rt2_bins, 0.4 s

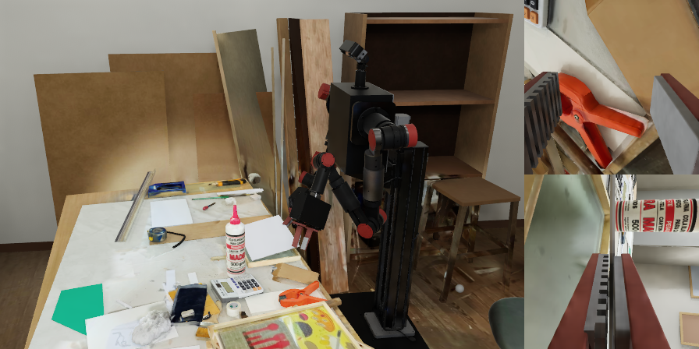R 306 188 66, 60 78 -19, 15 12 98, 2. L 301 435 111, 36 41 -84, -70 -48 -53, 40. Camera 570 1776 849, -10 -93 -34, -99 11 0

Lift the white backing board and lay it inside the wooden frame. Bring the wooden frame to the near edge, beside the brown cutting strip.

0 128 129 125 128 128 128 255 128 128 128 128 128 128 110
